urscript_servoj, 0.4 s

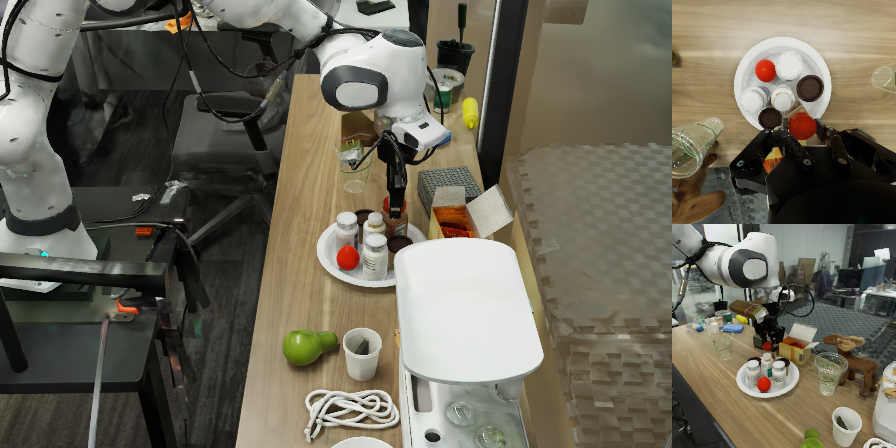R joints 11 30 -7 -103 3 133 2, 653 58 101, 1 0 -100, -1 100 0, 44. Camera 582 -1122 973, -3 79 -61, 100 4 0
servoj([0.1940, 0.5231, -0.1180, -1.8029, 0.0577, 2.3158, 0.0294])
rq_move(121)

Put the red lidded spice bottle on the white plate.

servoj([0.1930, 0.5270, -0.1176, -1.7948, 0.0585, 2.3076, 0.0296])
rq_move(156)
